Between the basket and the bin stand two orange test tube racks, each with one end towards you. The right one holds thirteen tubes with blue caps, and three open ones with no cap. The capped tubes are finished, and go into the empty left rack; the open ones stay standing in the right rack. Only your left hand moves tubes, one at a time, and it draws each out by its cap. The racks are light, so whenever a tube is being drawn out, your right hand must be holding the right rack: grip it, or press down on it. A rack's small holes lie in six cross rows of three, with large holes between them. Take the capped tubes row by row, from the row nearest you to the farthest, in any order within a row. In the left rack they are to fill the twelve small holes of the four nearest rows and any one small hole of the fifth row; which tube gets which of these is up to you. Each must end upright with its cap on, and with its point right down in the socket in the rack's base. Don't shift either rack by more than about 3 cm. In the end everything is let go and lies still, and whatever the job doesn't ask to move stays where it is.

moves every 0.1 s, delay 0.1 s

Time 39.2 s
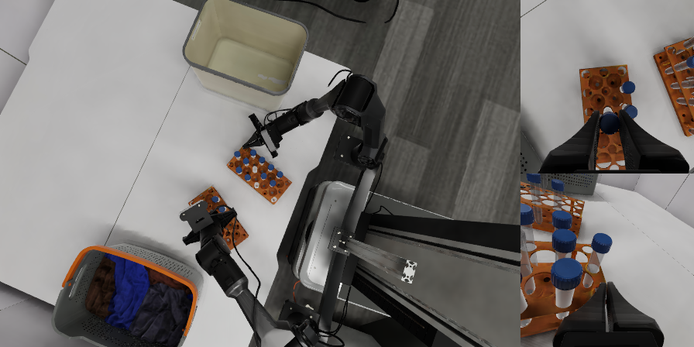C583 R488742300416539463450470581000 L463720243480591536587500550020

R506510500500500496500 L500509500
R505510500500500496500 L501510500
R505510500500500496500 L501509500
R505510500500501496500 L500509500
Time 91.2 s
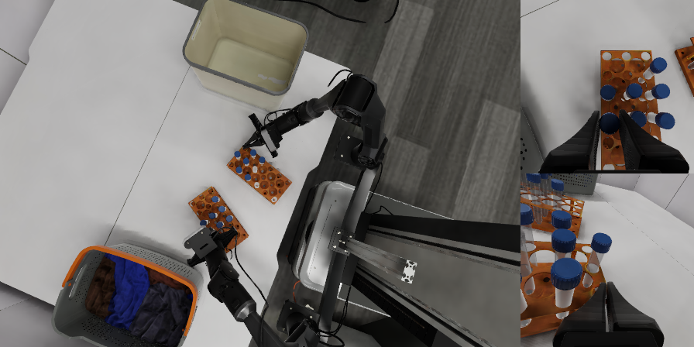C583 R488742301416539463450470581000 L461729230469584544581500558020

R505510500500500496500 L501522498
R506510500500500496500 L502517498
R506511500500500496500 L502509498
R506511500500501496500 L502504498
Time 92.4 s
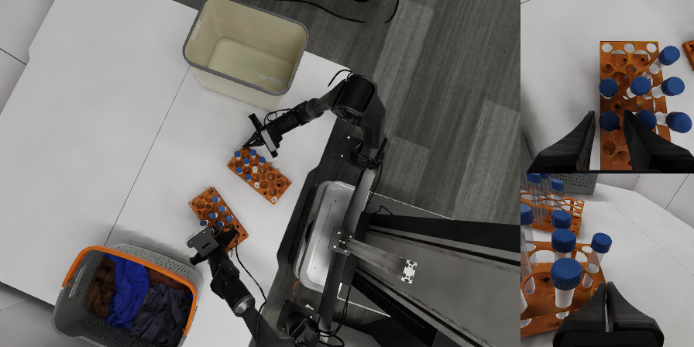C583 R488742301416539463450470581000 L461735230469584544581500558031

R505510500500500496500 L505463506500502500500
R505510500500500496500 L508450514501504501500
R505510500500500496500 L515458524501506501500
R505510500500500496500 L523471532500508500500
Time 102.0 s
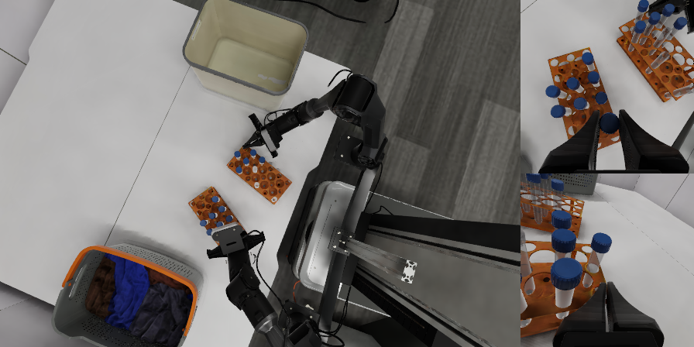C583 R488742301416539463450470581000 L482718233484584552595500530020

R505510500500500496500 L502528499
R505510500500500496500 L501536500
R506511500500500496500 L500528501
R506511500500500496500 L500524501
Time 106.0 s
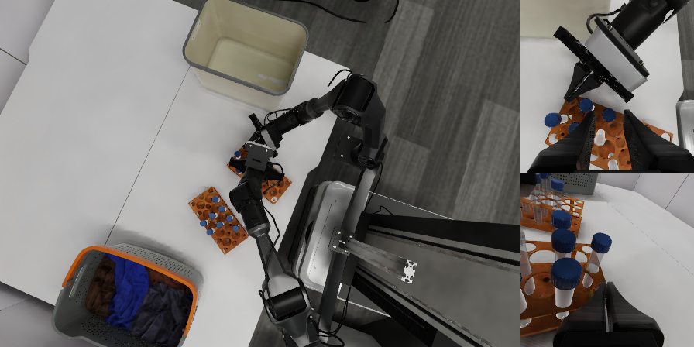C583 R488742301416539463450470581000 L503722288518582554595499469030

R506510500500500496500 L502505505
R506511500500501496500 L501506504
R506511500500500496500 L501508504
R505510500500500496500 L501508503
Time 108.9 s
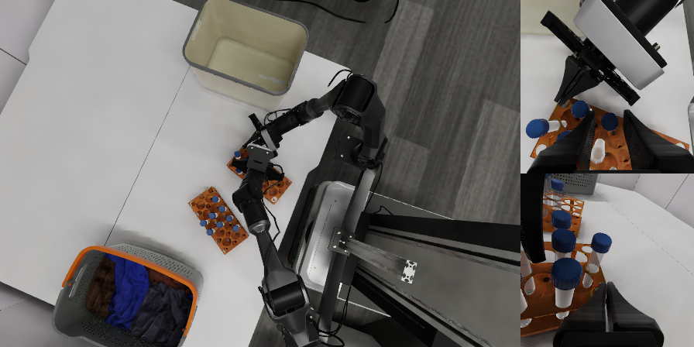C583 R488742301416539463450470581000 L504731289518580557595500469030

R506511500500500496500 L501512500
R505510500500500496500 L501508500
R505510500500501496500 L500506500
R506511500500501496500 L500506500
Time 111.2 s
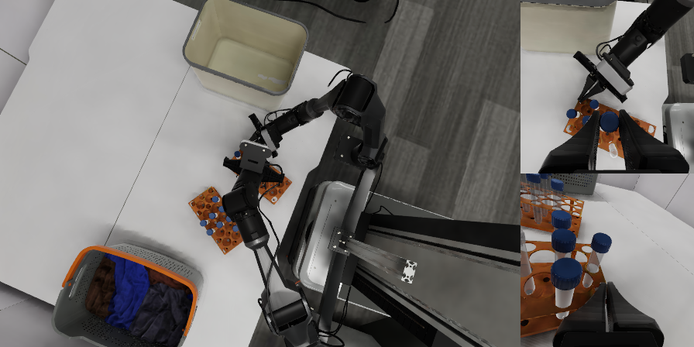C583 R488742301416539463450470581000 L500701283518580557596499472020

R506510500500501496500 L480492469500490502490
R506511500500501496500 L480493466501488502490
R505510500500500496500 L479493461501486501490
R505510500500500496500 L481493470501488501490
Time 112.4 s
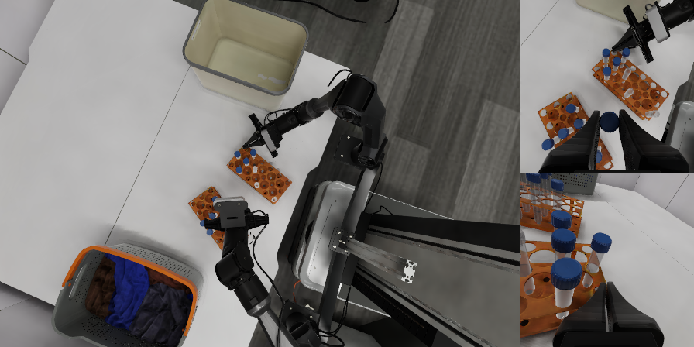C583 R488742301416539463450470581000 L484701248495581558599499511020

R505510500500500496500 L483500469501487502490
R505510500500500496500 L481502466501485502490
R506511500500500496500 L479504460501483502490
R506511500500500496500 L483502472501487501490
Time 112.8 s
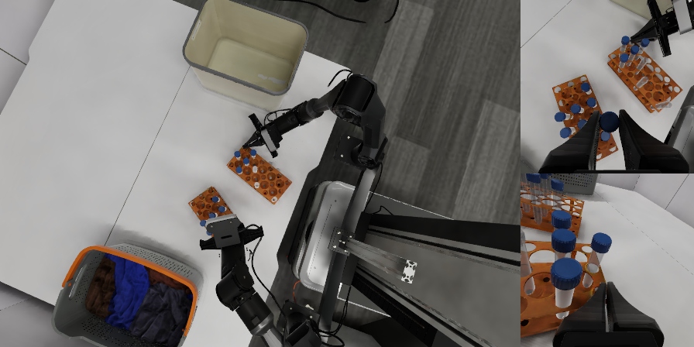C583 R488742301416539463450470581000 L480703238486581557597499526020

R506511500500500496500 L486510476500490501490
R506510500500501496500 L488517479500491502490
R506510500500501496500 L488521478500492502490
R505510500500500496500 L490516483501494502490
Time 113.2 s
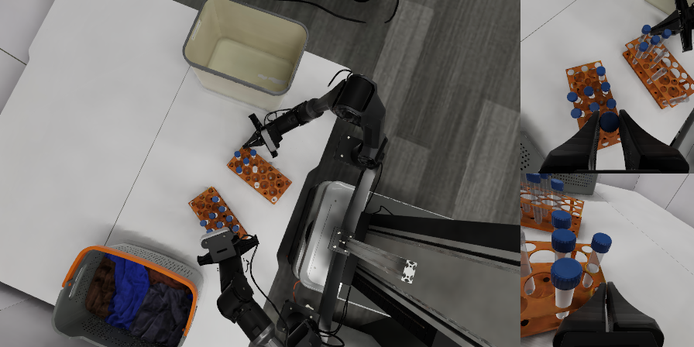C583 R488742301416539463450470581000 L477708231481581555594499534020

R505510500500500496500 L493513490502496502490
R505510500500500496500 L496510496502498502490
R506511500500500496500 L497509499
R506511500500500496500 L497508499
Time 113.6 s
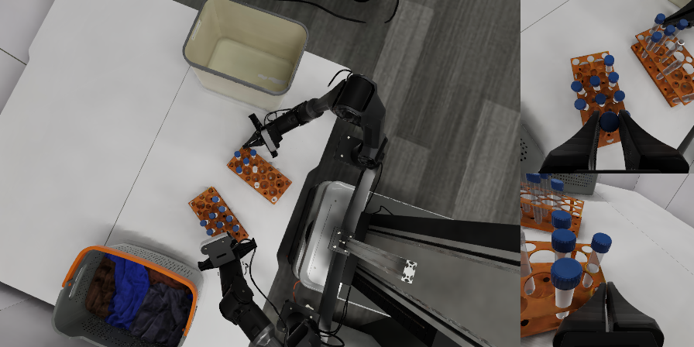C583 R488742301416539463450470581000 L475713228478581554593499538020

R506511500500500496500 L497508499
R506510500500501496500 L497509499
R505510500500501496500 L497510499
R505510500500500496500 L497510498
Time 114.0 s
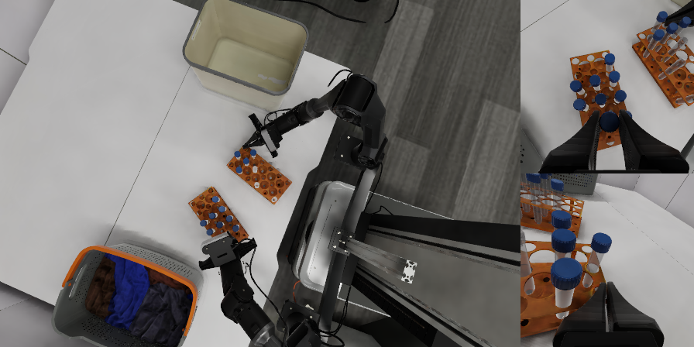C583 R488742301416539463450470581000 L475716228478580555593500538020

R505510500500500496500 L498508498
R505510500500500496500 L498505498
R506511500500500496500 L497502499
R506511500500500496500 L497501499
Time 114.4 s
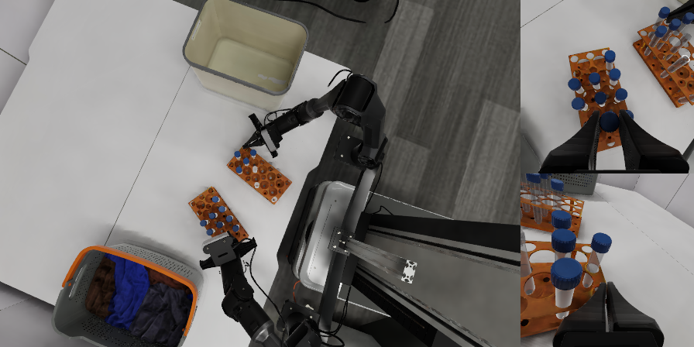C583 R488742301416539463450470581000 L475718228478580555593500538020

R506510500500500496500 L498501499
R506511500500501496500 L498500498
R506511500500501496500 L498500498
R505510500500500496500
R505510500500500496500
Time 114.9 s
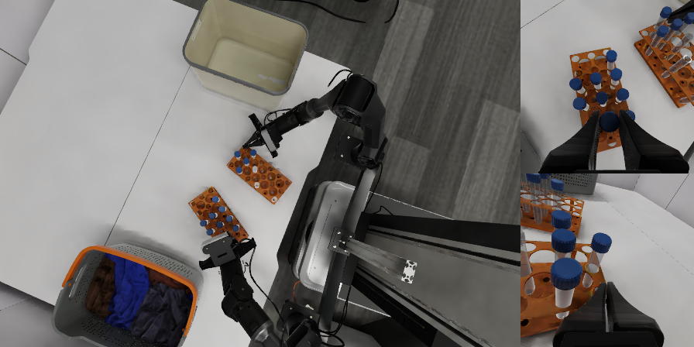C583 R488742301416539463450470581000 L475718228477580555592500538020

R505510500500500496500
R505510500500500496500
R505510500500500496500 L501506499
R506511500500501496500 L502512498
R506511500500501496500 L501525498
R505510500500500496500 L500536499
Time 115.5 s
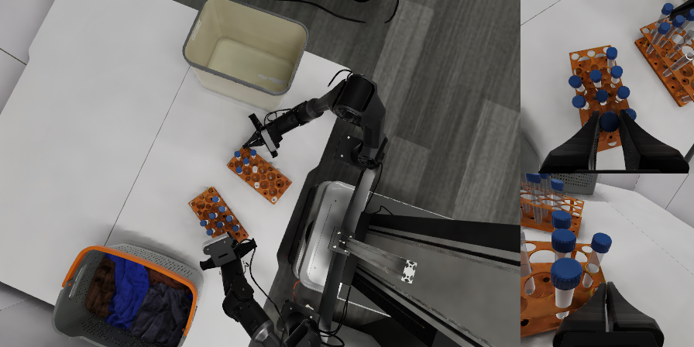C583 R488742301416539463450470581000 L475721227477580555592500538020

R505510500500500496500 L499529500
R505510500500500496500 L499525500
R506511500500500496500 L500523501
R506511500500500496500 L500519501
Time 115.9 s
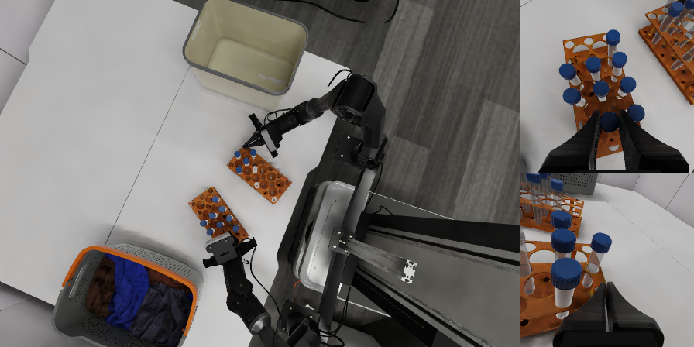C583 R488742301416539463450470581000 L475731227477580555592500539020

R506511500500501496500 L500513501
R506511500500501496500 L500505501
R505510500500500496500
R505510500500500496500 L501501500500501500514
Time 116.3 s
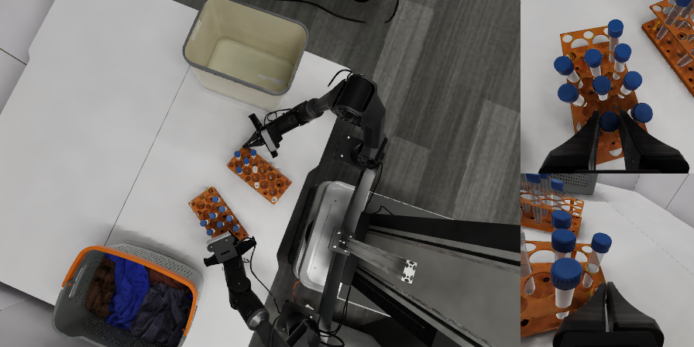C583 R488742301416539463450470581000 L475735227476580555592500539020

R505510500500500496500 L502501500500501499511
R505510500500500496500 L502501500500500499506
R505511500500500496500 L502501500
R506511500500501496500 L502501500
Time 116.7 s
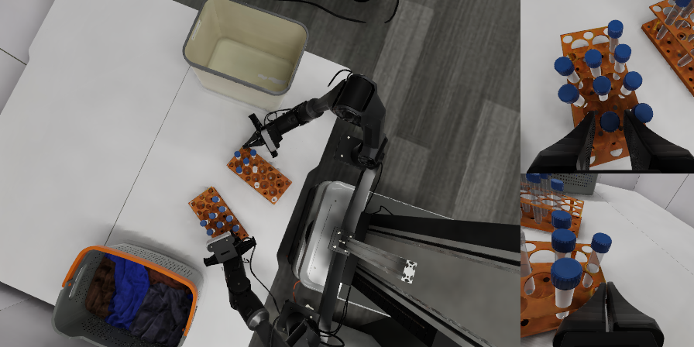C583 R488742301416539463450470581000 L475735227476580556592500538031

R506510500500500496500
R505510500500500496500 L501490501
R505510500500500496500 L501479501
R506511500500500496500 L504467515500504500500
R506511500500500496500 L506458529500507501500
R505510500500500496500 L508466539499509501500
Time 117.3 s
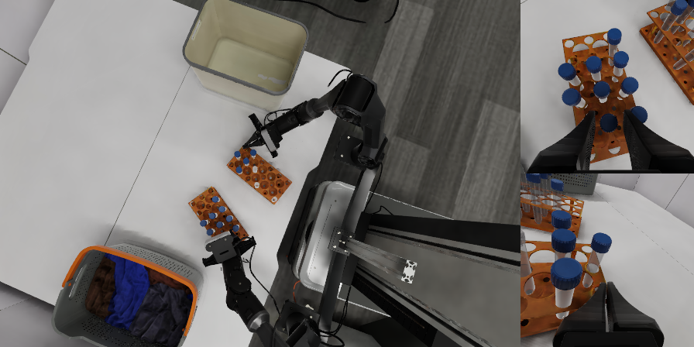C583 R488742301416539463450470581000 L475730229478581555593500537031

R506511500500501496500 L509478542499509500500
R506511500500500496500 L510489541498509499500
R505510500500500496500 L510495541498508499500
R505510500500500496500 L510496543498508500500
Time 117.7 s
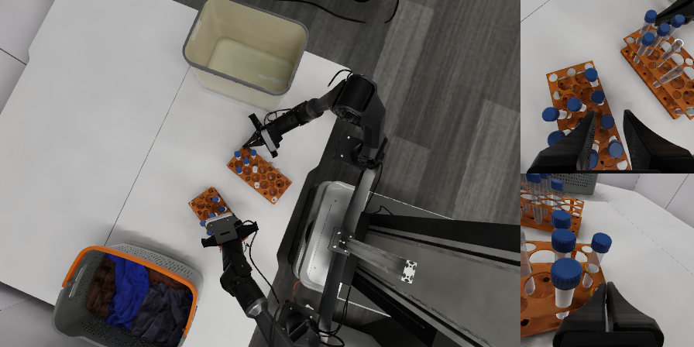C583 R488742301416539463450470581000 L477723243484581556596500528031

R506511500500501496500 L509496543498507500500
R506511500500500496500 L509496543498507500500
R505510500500500496500 L510497543498507500500
R505510500500500496500 L510498542498507500500
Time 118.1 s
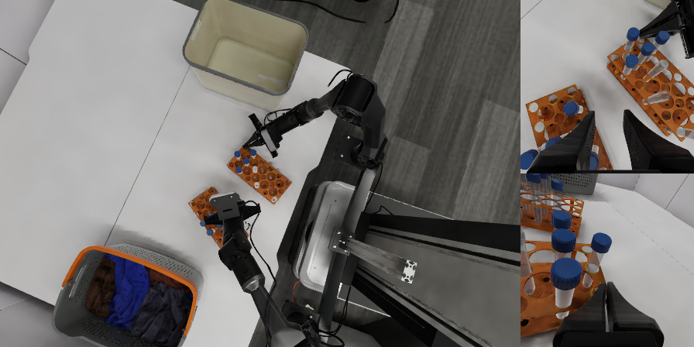C583 R488742301416539463450470581000 L480723259490583555598499519031

R506510500500501496500 L509499540499506500500
R506511500500500496500 L508500536499505501500
R505510500500500496500 L507500531499504501500
R505510500500500496500 L506499526499503501500
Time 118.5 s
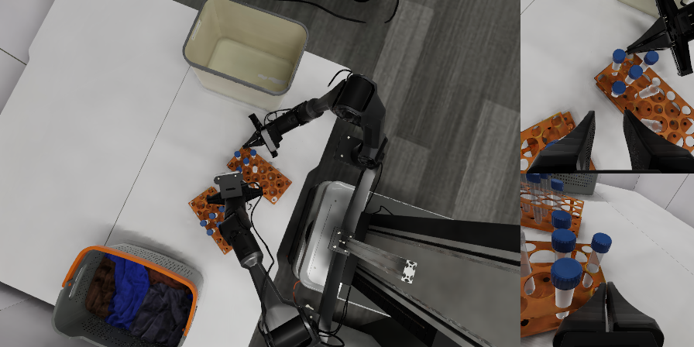C583 R488742301416539463450470581000 L482724270493584554599499514031

R506511500500501496500 L505498521499503501500
R506511500500500496500 L504499516
R505510500500500496500 L504500513
R505510500500500496500 L504500511
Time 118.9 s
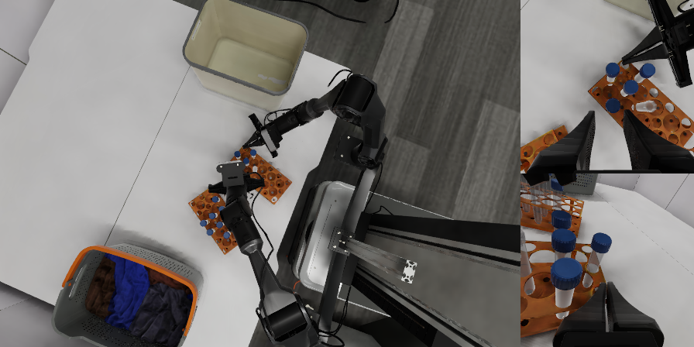C583 R488742301416539463450470581000 L484726276494585553599500511031

R505510500500501496500 L503500510500502500500
R506511500500500496500 L503499510
R506511500500500496500 L503499510
R505510499500500496500 L503499509
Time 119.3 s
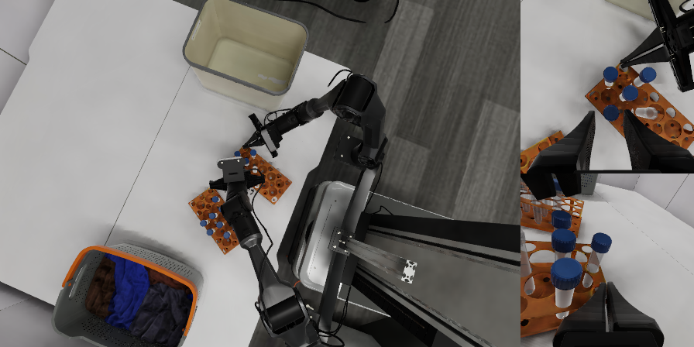C583 R488742301416539463450470581000 L484728279495585552599499510031

R505510500500501496500 L503497507
R506510500500500496500 L503496505
R506511499500500496500 L502494504
R505510499500500496500 L502494504
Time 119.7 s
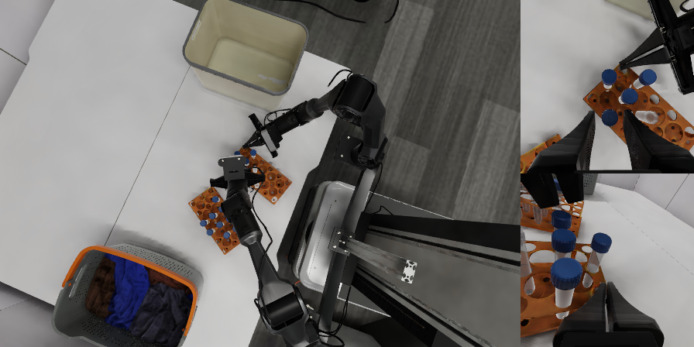C583 R488742301416539463450470581000 L484729280496585552600499510030

R505510500500500496500 L502494503
R505510500500500496500 L502494503
R506511500500500496500 L502495502
R506511500500500496500 L501496501
R506511500500500496500 L500497500
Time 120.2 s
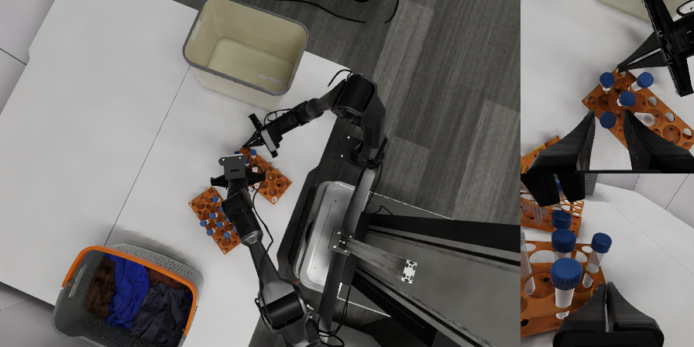C583 R488742301416539463450470581000 L485728281496585553600499509030

R506510500500500496500 L499498500
R506511500500501496500 L499498500
R506511500500501496500 L499498500
R505510500500500496500
R505510500500500496500
R505510500500500496500 L499508500
R505510500500500496500 L498518500
R505511500500500496500 L498522500
R506511500500500496500 L498525500
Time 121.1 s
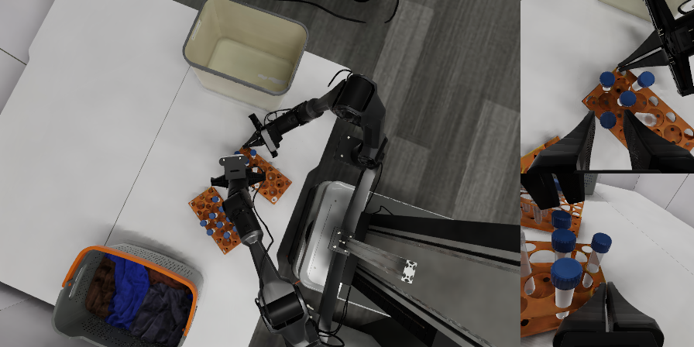C583 R488742301416539463450470581000 L485730281495585553600500509030

R506510500500500496500 L499519500
R506510500500500496500 L499513501
R505511500500501496500 L499508501
R506511500500501496500 L499507501
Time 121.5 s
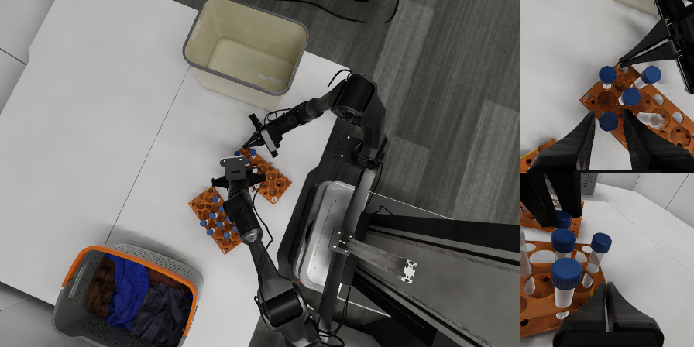C583 R488742301416539463450470581000 L485733280495585553600500509030

R505510500500500496500 L499507500
R505510500500500496500 L499507500
R505510500500500496500 L499506500500500500482
R506511500500500496500 L499504500500500500482
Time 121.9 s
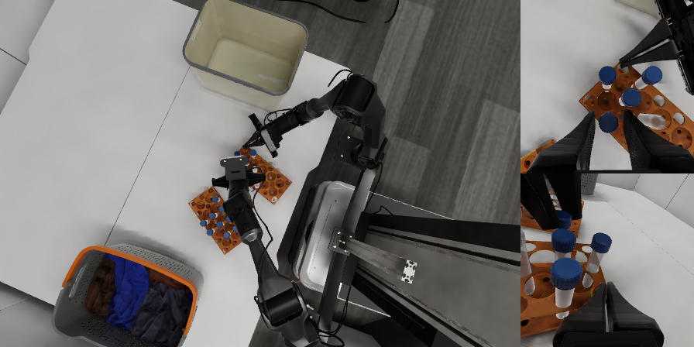C583 R488742301416539463450470581000 L485734281495585553600500509026

R506511500500500496500 L499502500500500500492
R506510500500500496500 L500502499500500500493
R505510500500501496500 L500502499500500500493
R506511500500501496500 L500502499500500500493
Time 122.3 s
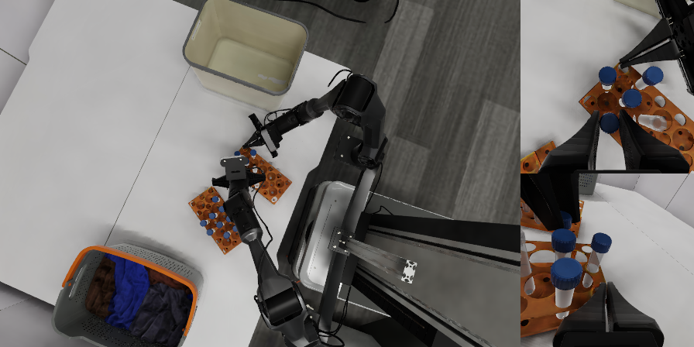C583 R488742301416539463450470581000 L485734281495584554600500509020

R505511500500500496500 L500491499
R505510500500500496500 L501479498
R505510499500500496500 L501458498
R506511500500500496500 L500438500
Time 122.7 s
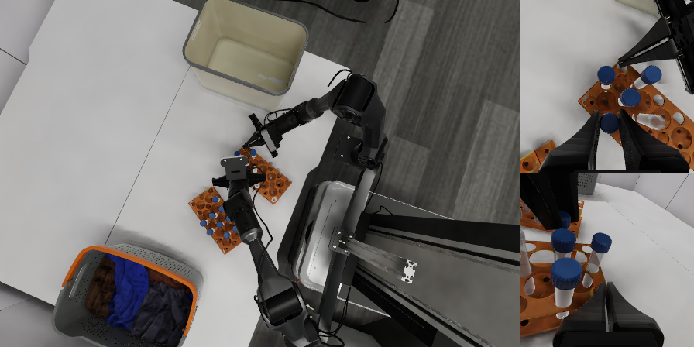C583 R488742301416539463450470581000 L485732281496585552600499508020

R506511500500500496500 L498426495
R505510500500500496500 L496426489501498501490
R506511500500501496500 L492446475500494501490
R506511500500500496500 L488464464500491500490
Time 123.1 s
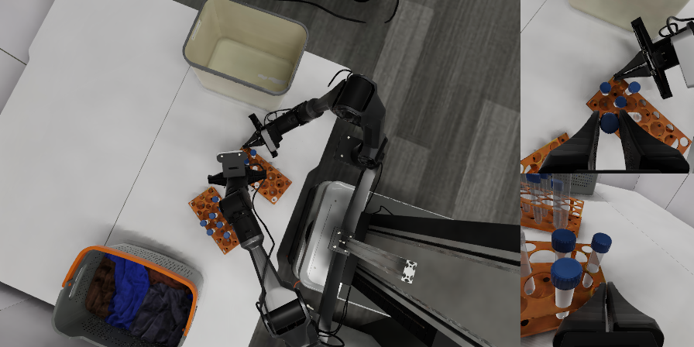C583 R488742301416539463450470581000 L485711279495584554600500509020

R505510500500500496500 L485476459500489500490
R505510500500500496500 L484484456499487500490
R506511500500501496500 L484485457500486501490
R506511500500500496500 L484485458501486501490
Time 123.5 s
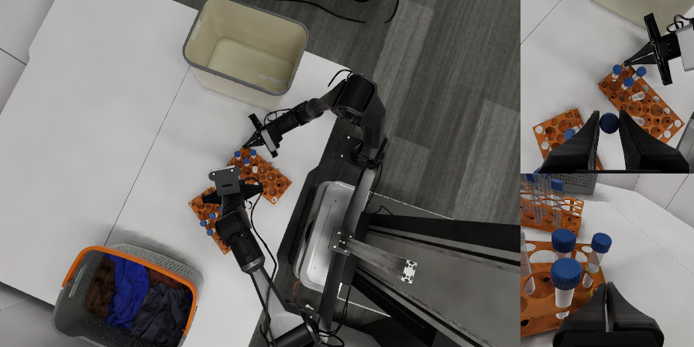C583 R488742301416539463450470581000 L481707267491586551598499520020

R505510500500500496500 L483486458502485502490
R505510499500500496500 L482487458502484502490
R506511500500501496500 L482488458502484502490
R506511500500500496500 L483489458502484502490
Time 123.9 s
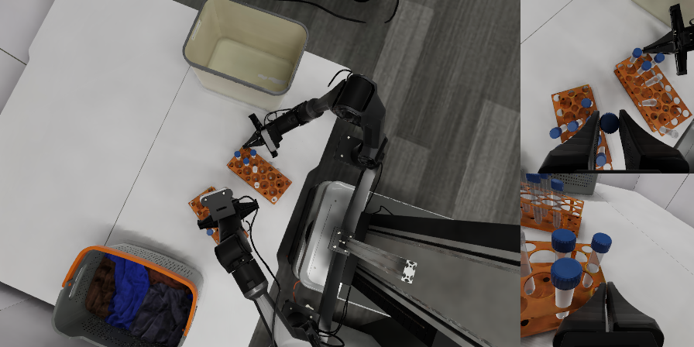C583 R488742301416539463450470581000 L477705252483586548594499535020

R505510500500500496500 L483491458502483502490
R505510500500500496500 L483492459502483502490
R505511500500501496500 L483494459502483502490
R506511500500500496500 L483495458502483502490
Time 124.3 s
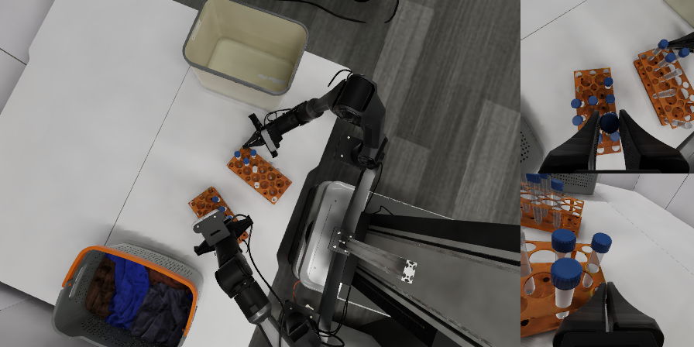C583 R488742301416539463450470581000 L473704238474586544586499551020

R505510500500500496500 L484496461502484502490
R505510499500500496500 L486506468501487502490
R506511500500501496500 L489514475501490502490
R506511500500500496500 L490517481501492502490
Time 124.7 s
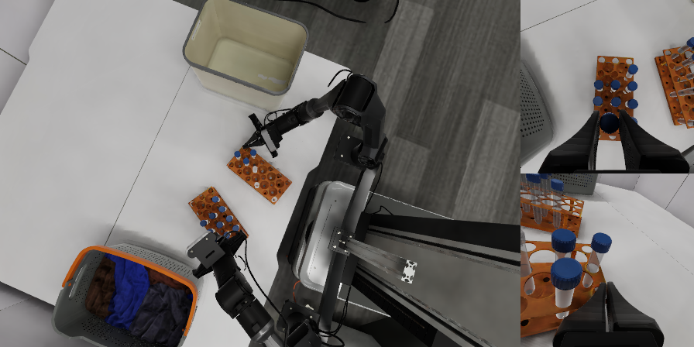C583 R488742301416539463450470581000 L469708225467586539576499565020

R505510500500500496500 L492511487502494503490
R505510500500500496500 L493507494502496503490
R506511500500501496500 L495506498502498503490
R506511500500500496500 L495505499502499503490
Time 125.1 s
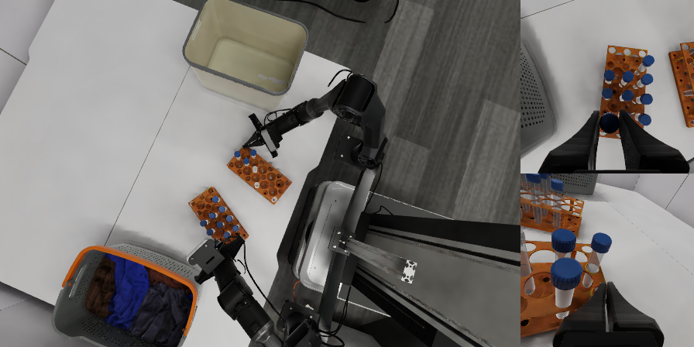C583 R488742301416539463450470581000 L468714222465586538573499568020

R505510500500500496500 L496505499
R505510500500500496500 L496505500
R506511500500501496500 L496505500
R506511500500500496500 L496505500
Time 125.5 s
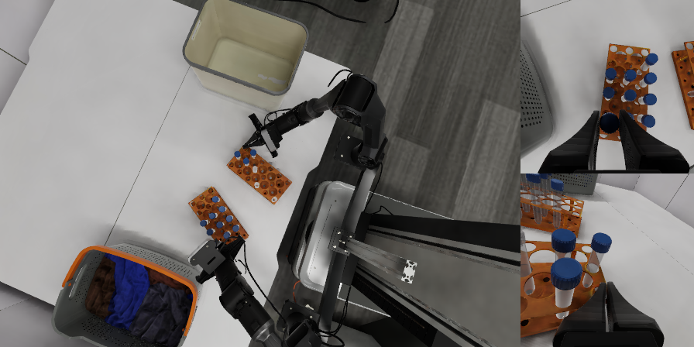C583 R488742301416539463450470581000 L468716222464585539573499568020

R505510500500500496500 L496506500
R505510500500500496500 L496504501
R505511500500501496500 L496501501
R506511500500500496500 L497499501
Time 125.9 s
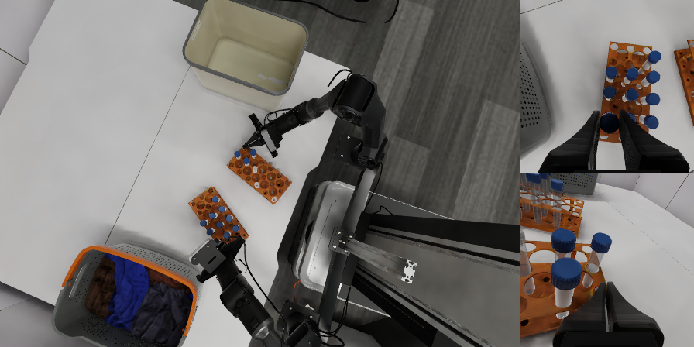C583 R488742301416539463450470581000 L467719222464585539573500569020

R506510500500500496500 L497498500
R505510499500500496500 L497498500
R505510500500501496500 L497498500
R506511500500500496500 L498498500
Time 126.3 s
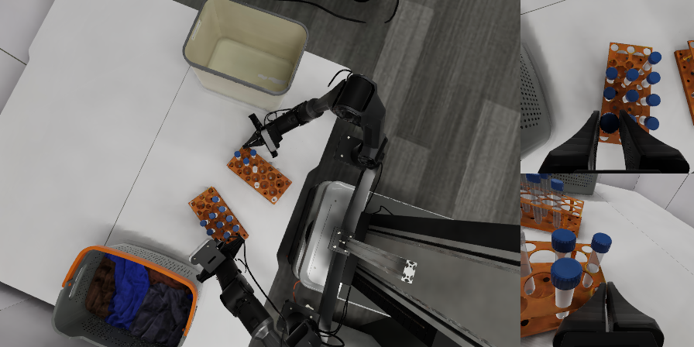C583 R488742301416539463450470581000 L467719222464585539573500569020

R506511499500500496500 L499498500
R505510499500500496500 L499498500
R505510500500501496500 L499498500
R505510500500501496500
R505510500500500496500
R505510500500500496500
R505510500500500496500
R506511500500500496500 L500503500
R506511500500500496500 L500508500
R506511500500500496500 L500523500
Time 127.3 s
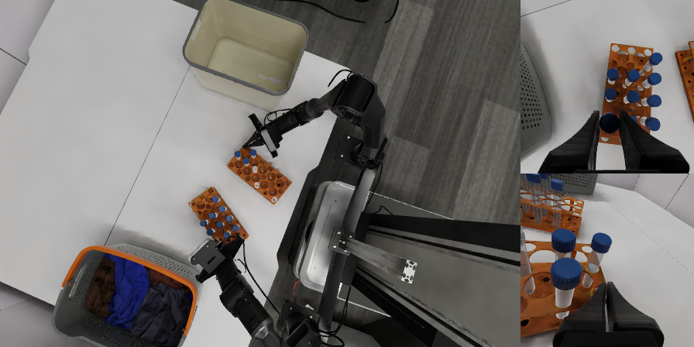C583 R488742301416539463450470581000 L466719222463584539573500569020

R506511500500500496500 L501538499
R505510500500501496500 L502534499
R505510500500501496500 L502530499
R506511500500500496500 L502527499
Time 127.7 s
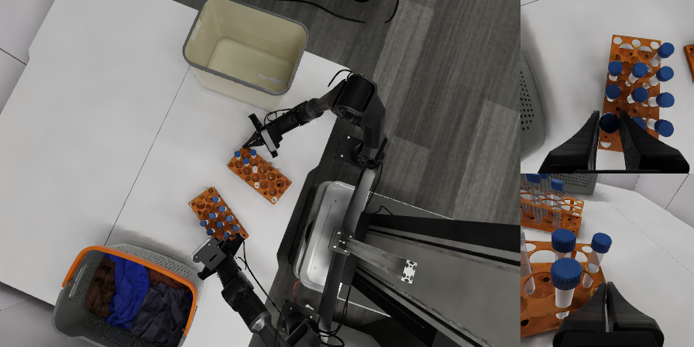C583 R488742301416539463450470581000 L466727222463584539573500569020

R505510499500500496500 L502523500
R505510499500500496500 L502518499
R505510500500501496500 L502510499
R506511500500500496500 L502506499
